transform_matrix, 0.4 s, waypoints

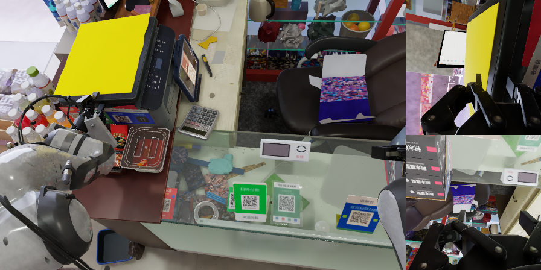R 349 -362 385, 49 -2 -87, 2 100 -2, 89. L 588 486 275, 98 -8 -20, -21 -17 -96, 45. Camera 4 8 1104, 47 12 -87, 6 -99 -11
right matrix: -0.871 0.016 0.491 0.349 0.006 1.000 -0.021 -0.362 -0.491 -0.015 -0.871 0.385; gripper: 0.089
left matrix: -0.038 -0.212 0.977 0.588 -0.982 -0.172 -0.076 0.486 0.185 -0.962 -0.201 0.275; gripper: 0.045

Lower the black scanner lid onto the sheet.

left matrix: -0.046 -0.468 0.883 0.596 -0.994 -0.062 -0.085 0.487 0.094 -0.882 -0.463 0.278; gripper: 0.050
